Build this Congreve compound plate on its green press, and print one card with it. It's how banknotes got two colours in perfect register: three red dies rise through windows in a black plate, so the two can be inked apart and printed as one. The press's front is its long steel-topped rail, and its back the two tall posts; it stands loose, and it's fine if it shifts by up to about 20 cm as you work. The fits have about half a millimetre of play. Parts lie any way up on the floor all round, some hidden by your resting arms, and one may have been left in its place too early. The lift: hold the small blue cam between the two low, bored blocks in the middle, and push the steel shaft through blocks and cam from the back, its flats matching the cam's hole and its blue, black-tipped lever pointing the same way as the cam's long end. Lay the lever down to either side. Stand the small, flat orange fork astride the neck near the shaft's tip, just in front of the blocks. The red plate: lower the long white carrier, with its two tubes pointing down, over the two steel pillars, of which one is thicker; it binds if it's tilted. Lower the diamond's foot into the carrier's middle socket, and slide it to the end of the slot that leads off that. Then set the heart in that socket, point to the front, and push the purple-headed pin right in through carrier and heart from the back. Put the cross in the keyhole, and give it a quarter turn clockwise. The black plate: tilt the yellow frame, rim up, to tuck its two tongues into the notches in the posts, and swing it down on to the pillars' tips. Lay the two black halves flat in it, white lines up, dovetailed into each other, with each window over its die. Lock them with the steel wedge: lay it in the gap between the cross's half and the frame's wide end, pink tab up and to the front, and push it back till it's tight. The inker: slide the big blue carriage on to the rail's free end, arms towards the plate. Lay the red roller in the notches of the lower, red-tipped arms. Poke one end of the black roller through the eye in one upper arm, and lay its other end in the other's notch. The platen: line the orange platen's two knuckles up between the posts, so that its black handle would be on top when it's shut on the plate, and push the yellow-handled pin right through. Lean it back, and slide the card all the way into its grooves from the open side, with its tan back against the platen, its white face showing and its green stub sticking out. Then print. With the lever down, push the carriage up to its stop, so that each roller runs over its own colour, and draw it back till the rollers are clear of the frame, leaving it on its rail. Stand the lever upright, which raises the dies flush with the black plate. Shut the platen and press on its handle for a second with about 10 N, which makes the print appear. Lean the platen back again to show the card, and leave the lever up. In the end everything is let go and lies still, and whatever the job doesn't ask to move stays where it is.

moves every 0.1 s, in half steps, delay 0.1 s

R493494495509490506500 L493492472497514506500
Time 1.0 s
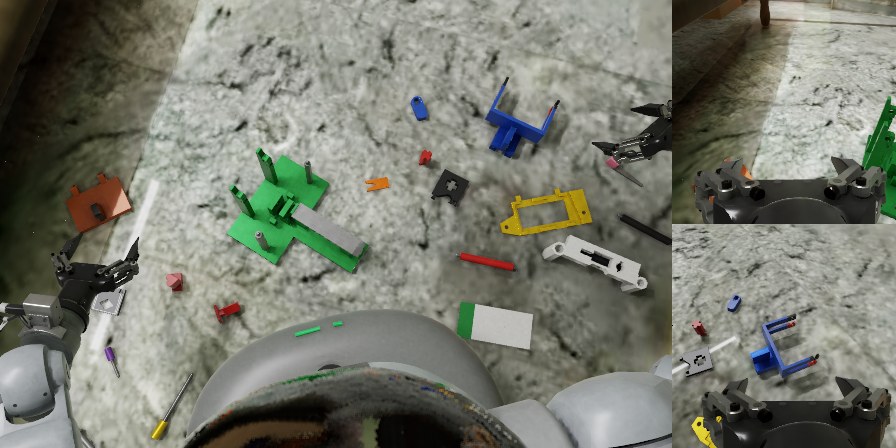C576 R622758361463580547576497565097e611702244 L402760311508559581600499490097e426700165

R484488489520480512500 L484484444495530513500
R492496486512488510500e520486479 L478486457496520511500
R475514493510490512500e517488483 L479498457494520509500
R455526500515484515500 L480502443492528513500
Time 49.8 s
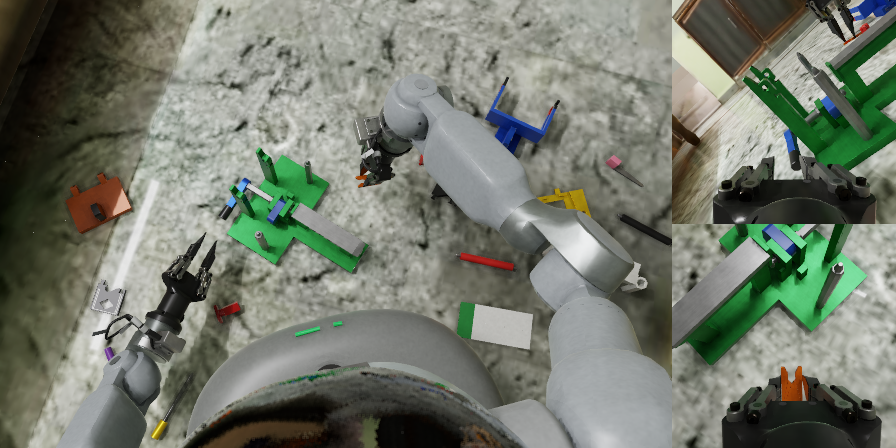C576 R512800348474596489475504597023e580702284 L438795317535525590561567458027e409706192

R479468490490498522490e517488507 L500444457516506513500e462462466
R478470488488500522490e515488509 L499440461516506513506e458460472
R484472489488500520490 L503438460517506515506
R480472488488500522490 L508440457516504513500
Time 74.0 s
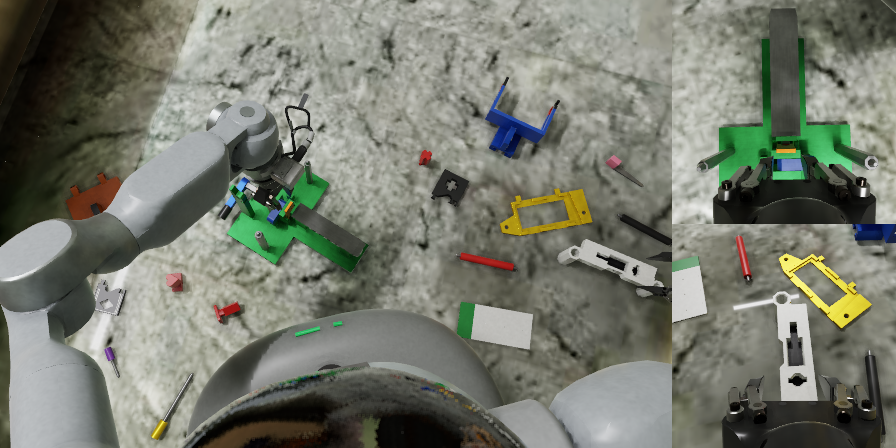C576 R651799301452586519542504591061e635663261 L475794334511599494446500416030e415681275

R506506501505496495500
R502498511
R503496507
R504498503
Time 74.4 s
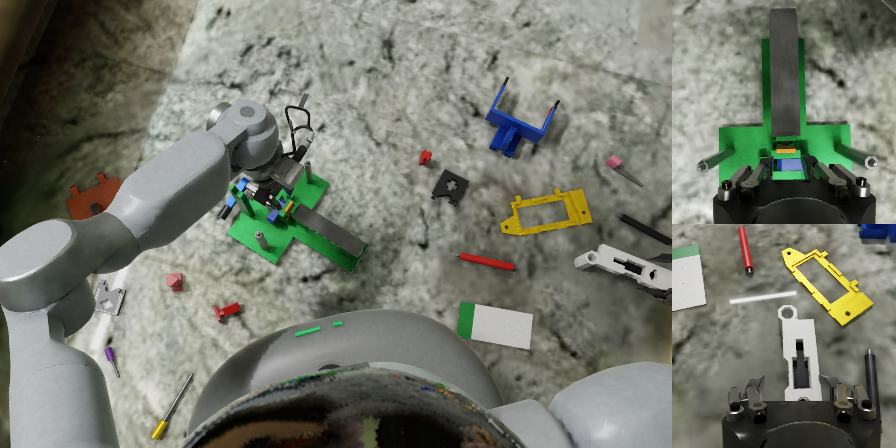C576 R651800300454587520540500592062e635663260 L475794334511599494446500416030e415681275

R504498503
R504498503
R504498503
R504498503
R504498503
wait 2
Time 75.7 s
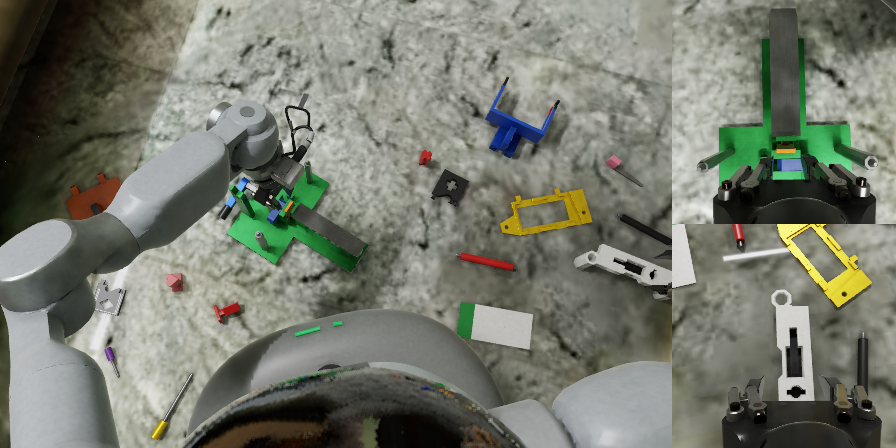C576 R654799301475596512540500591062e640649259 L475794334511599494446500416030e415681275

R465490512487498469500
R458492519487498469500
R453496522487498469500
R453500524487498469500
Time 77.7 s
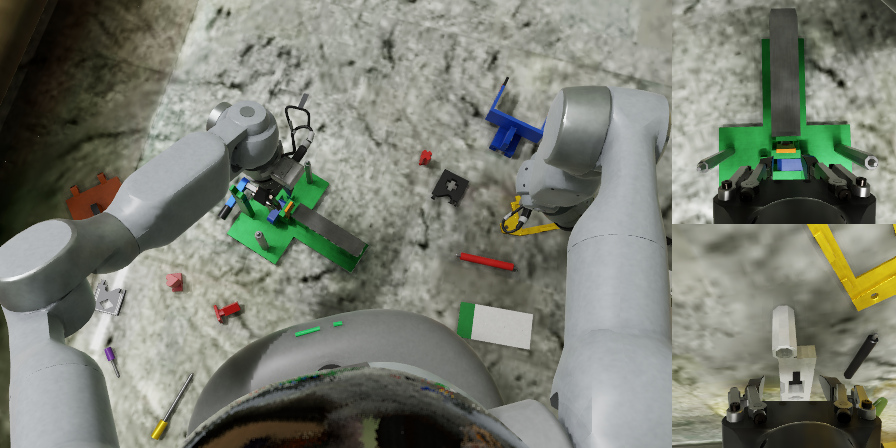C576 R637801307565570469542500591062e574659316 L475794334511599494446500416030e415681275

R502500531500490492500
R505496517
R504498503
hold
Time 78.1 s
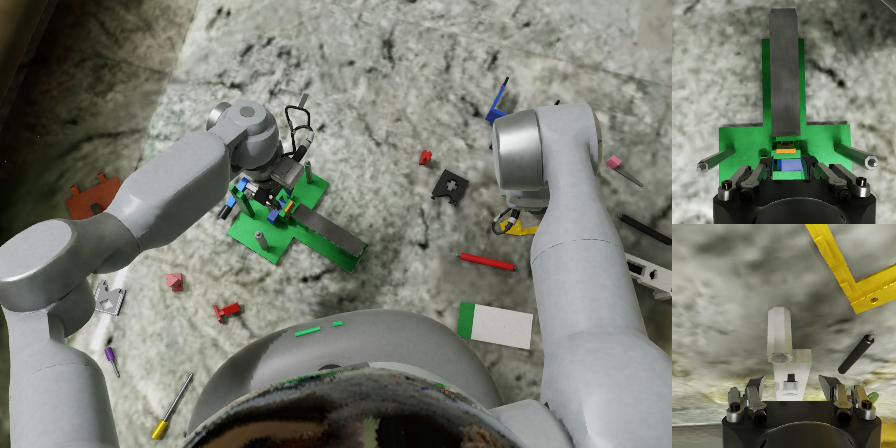C576 R637802310570564470539500592062e562667315 L475794334511599494446500416030e415681275

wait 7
R513514494
R527528489498500502500
R534532484
R532526490e540526483
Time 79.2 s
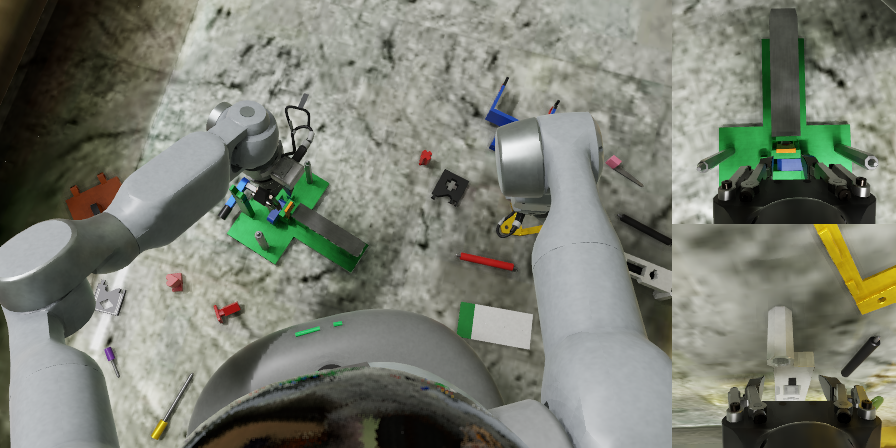C576 R640805308570565470539501592062e564670314 L475794334511599494446500416030e415681275

R519516497500500498491e535514488
R507512493502502500491
R500508500502500502494
R503506496
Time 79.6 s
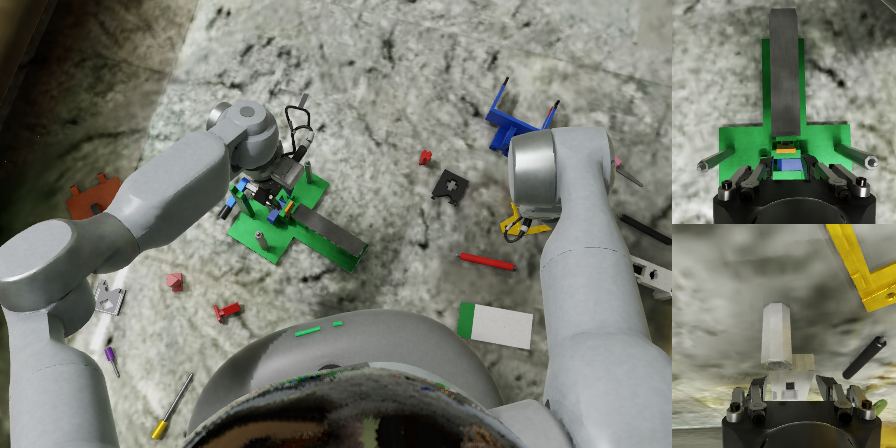C576 R644808307571564470539500592054e568674311 L475794334511599494446500416030e415681275

R501504496500500500460
R498504498500500500460
R496504499500500500460
R496504499500500500460
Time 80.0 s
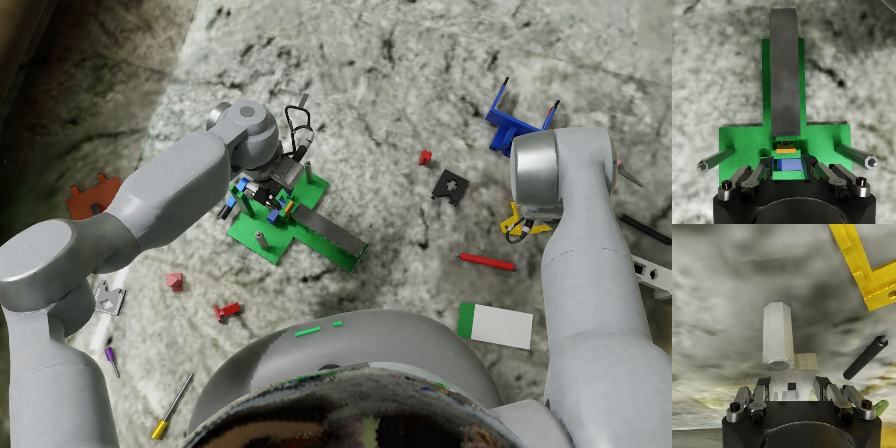C576 R645808307571564470539500592044e568674311 L475794334511599494446500416030e415681275

R496504499500500500460
R496492499
R496478499
R496454499
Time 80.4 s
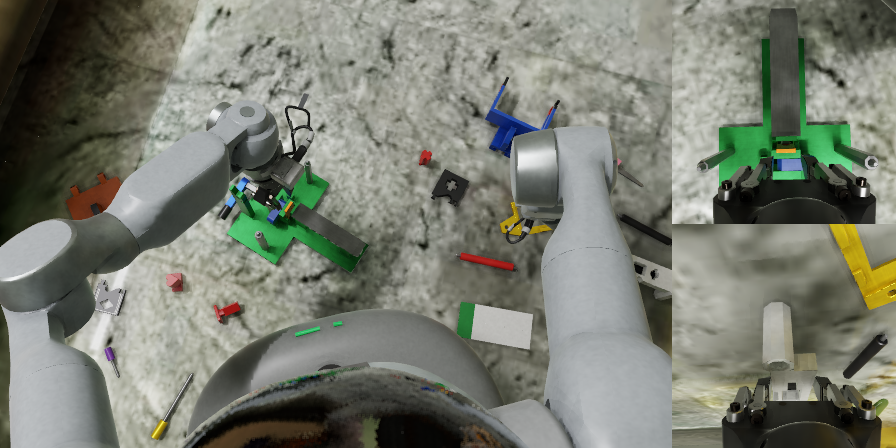C576 R645807307571564471538500592044e568672312 L475794334511599494446500416030e415681275

R499438496
R501458492
R502486490
R502500490
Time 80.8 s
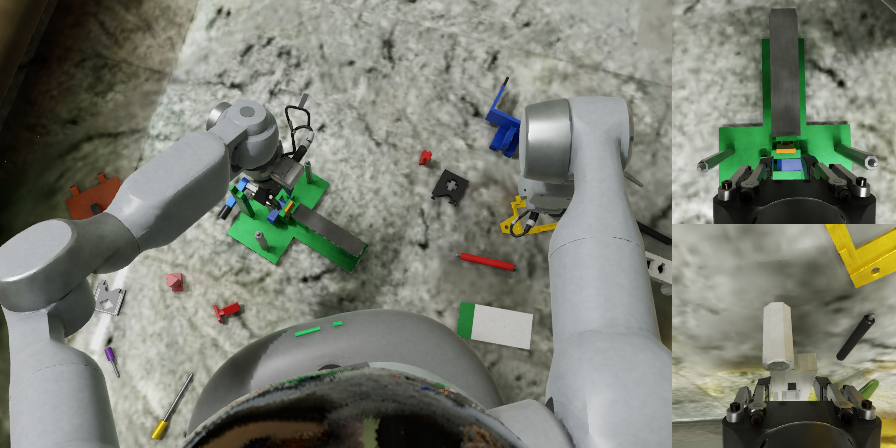C576 R644799308571565471539500592044e568663316 L475794334511599494446500416030e415681275

R501500496
R501500496
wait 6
R498492500494492509490 L498470500487502504500
R494484501490484519490 L496440501475506505500
R496480501493486515490 L499438514481506505500
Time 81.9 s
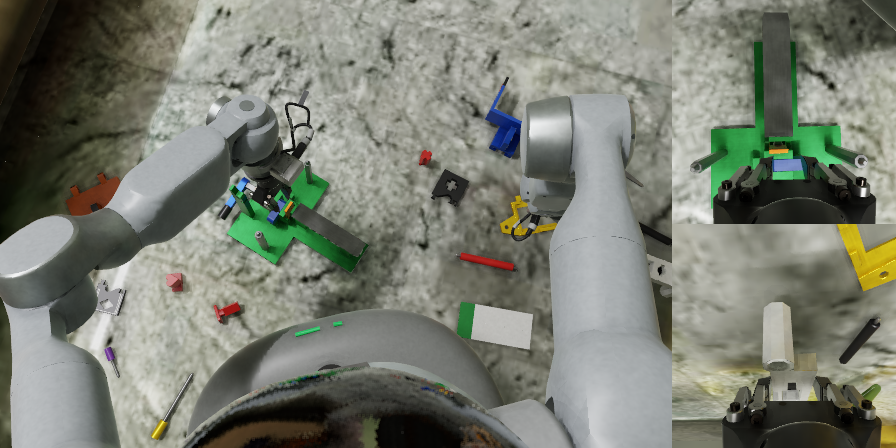C576 R644798307569567472534504594044e569661317 L475790333509599486444493417030e416680277

R492482499493486513490e523456508 L494442511487504504500
R484484499491484515490e527454507 L492438500485504503500
R476484500493486517490 L499424508485504503500e513444537
R480490496496492511490 L502448509491502502500e510446532
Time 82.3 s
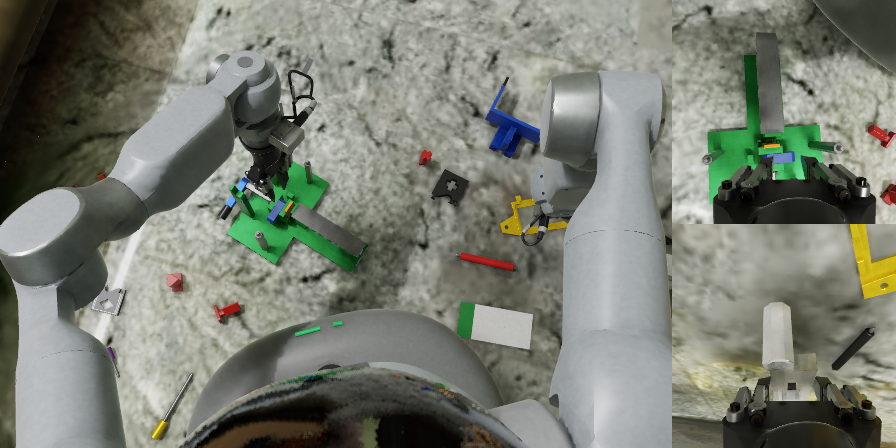C576 R642794308565572476522512597044e572652319 L474777334506596474442482420030e420673283

R480484498496490511490 L490452508495504505500
R475480503493484513490e520456504 L490442500491506502500
R470476507493484515490e524448502 L497424506492506500500
R476488498496492511490 L503448507e502448521
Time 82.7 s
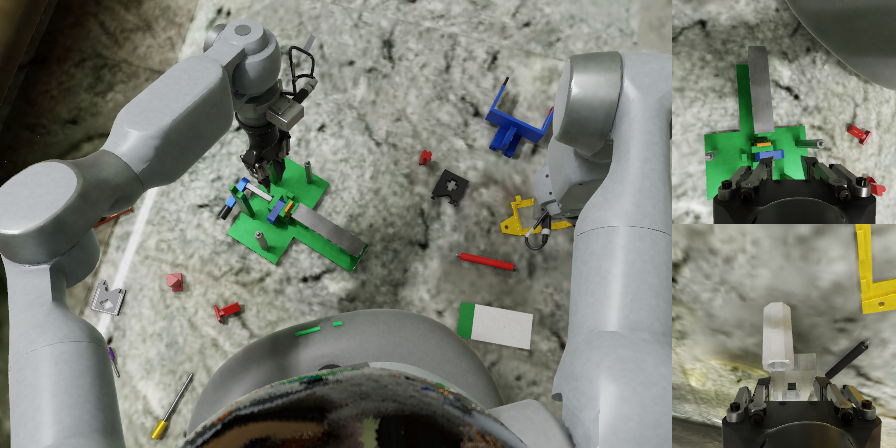C576 R638791309561577479511518598044e574644320 L473765335504595468441477423030e421664288

R472486499496490511490 L497450506497504504500
R464480506495484513490 L494440501495506503500
R459472511495482515490e519448497 L497424506496506501500
R471482505496488509490e527462495 L493450505
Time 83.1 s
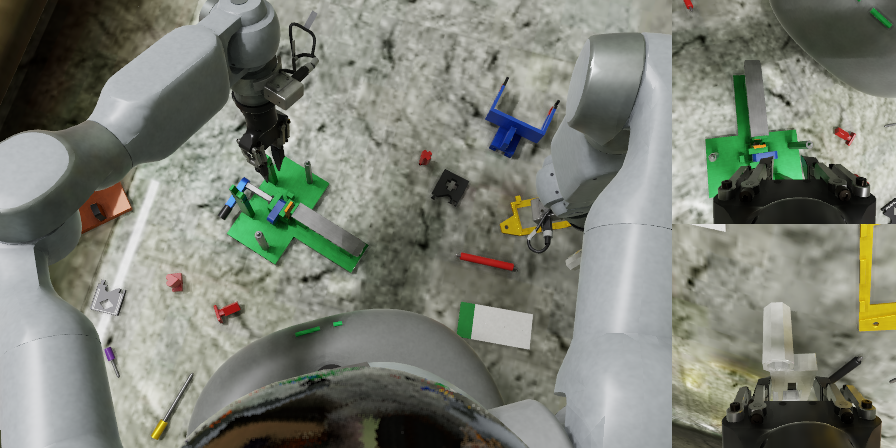C576 R632787310556581482500522598044e575636320 L473753336503594465439474425030e421652292

R465484500498490510490 L491454502499504504500
R455480502495484513490 L494442497498506502500e508424512
R448472508495480515490 L495424505500506502500e512408512
R466480506498488510490e520466492 L493450505
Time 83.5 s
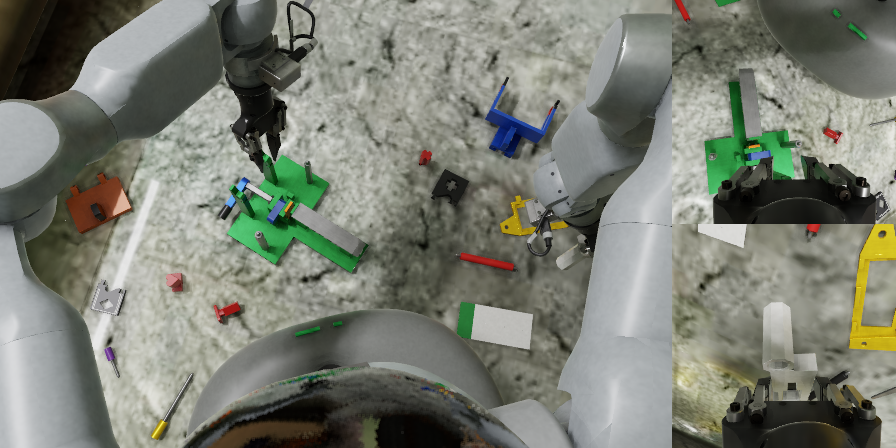C576 R624783310550585485488524596044e578628319 L472741336502593464438473427030e422638294

R462478505498488510490e527466489 L493452503500504502500
R450476505498486512490 L496440497500506502500
R437472509497480514490 L495424505502506502500
R454482506498486510490e512470492 L498450502
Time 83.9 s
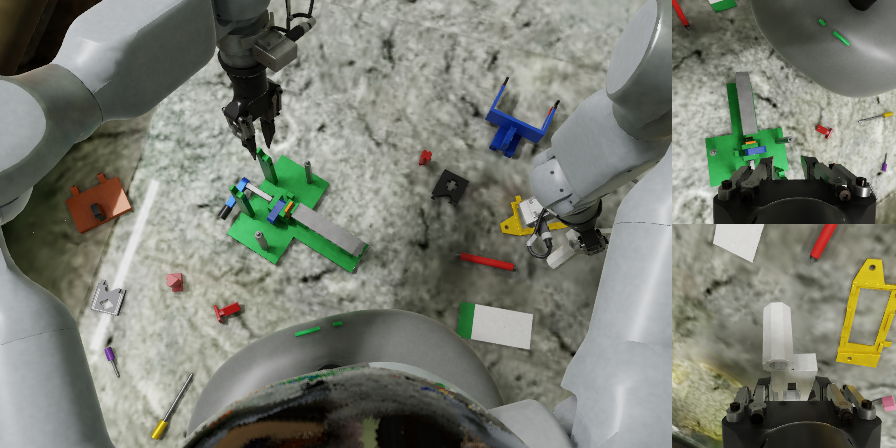C576 R617778312546588489476524594044e580621318 L471729337501593464436473428030e422626295

R456478506498486510490e518468489 L493452503504506501500
R446474506498484512490 L494440499504506501500
R433468512497480514490 L495424503506506499500e501426484
R452478507498486510490 L494450501504504501500
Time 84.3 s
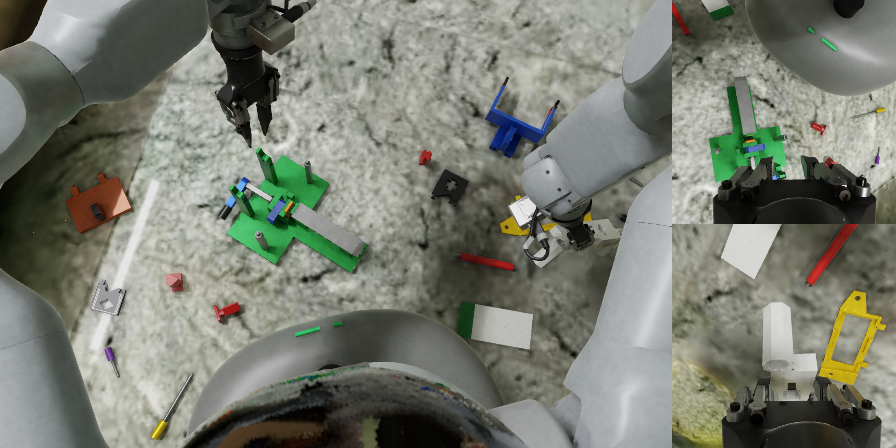C576 R607773313540591493463523590044e581614316 L470717338500594466434475429030e423615293

R452476507498484510490e514472488 L496456499508506501500
R439472509498480512490e517466485 L494448499514508501500
R424468512499480514490 L495432503519508497500e480424464
R450480507500488508490 L498456500513506498500e495442475
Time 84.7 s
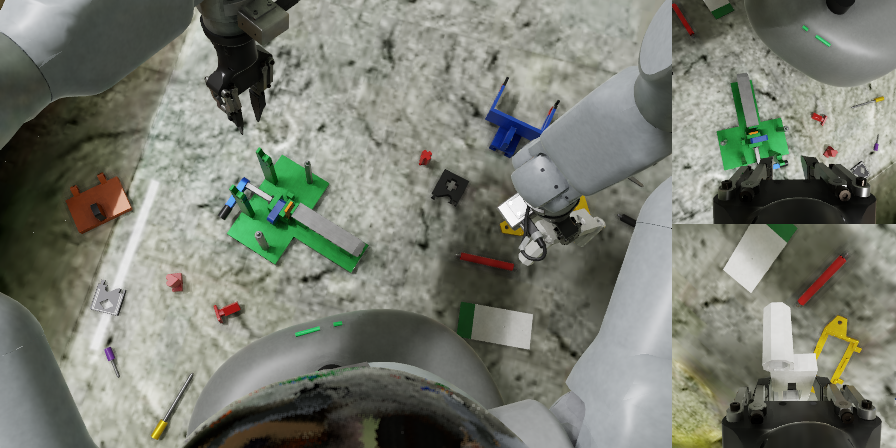C576 R597768315535594496451522584044e581607314 L469706339499597474431480430030e420604289

R450478507500486508490 L495486495514506501500
R439472511500480510490e505470487 L497506495518506499500
R426464517500478512490e507466483 L497504493520506500500
R448478508500488508490 L500504492514506501500e490472480
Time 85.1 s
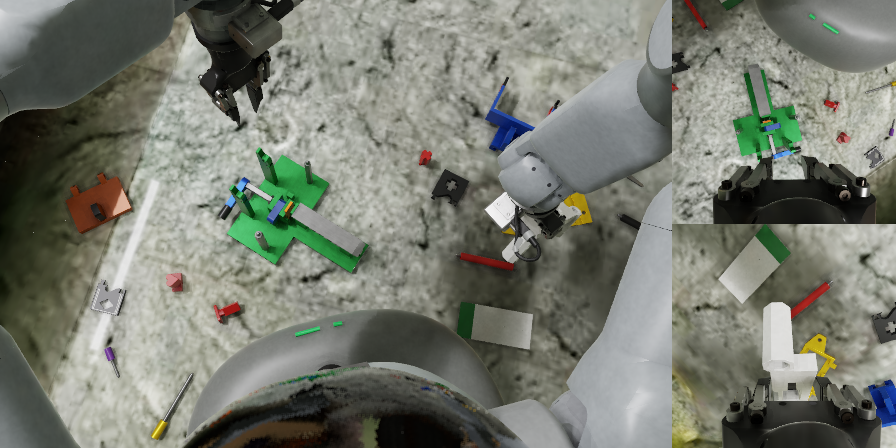C576 R587763316529596500440519578044e580601312 L469702339499599487429490431030e417595284

R448478508500486508490 L500502490e502480490
R439472509500480508490 L499502496
R426466515502478511490 L500502498
R450478509501486506490e506482491
